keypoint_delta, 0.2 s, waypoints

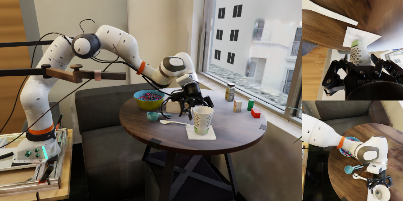R 221 480 966, 20 67 -72, 96 0 27, 85. Camera 548, 0 38 93, 100 0 0

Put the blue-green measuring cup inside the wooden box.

R497499505500501500500501500
